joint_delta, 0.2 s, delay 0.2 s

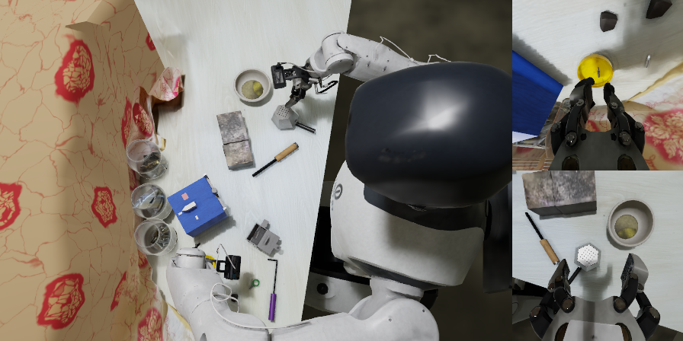R joints -125 -54 129 -129 -37 -21 65, 294 -394 143, 54 20 -82, 35 -94 1, 100. L joints -23 -69 61 -83 108 -25 27, 433 225 67, 0 0 -100, -15 99 0, 16. Camera 269 191 1206, 6 -27 -96, -98 -20 0

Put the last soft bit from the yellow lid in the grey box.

R500500500500500500500501 L514495501515502506498501
